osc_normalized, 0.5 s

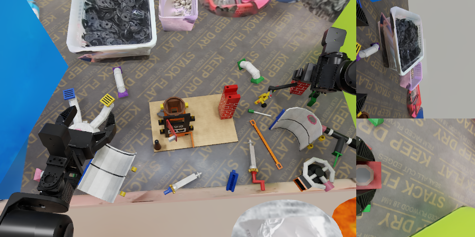R 654 -426 107, 49 -13 -86, -26 -97 -1, 40. L 476 222 234, 95 -17 -24, -18 -98 0, 94. Camera 146 3 873, 42 0 -91, 0 -100 0

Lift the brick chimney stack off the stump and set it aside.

[-0.001, -0.009, -0.005, 0.000, 0.000, 0.000, 1.00, 0.000, 0.000, 0.000, 0.000, 0.000, 0.000, -1.00]
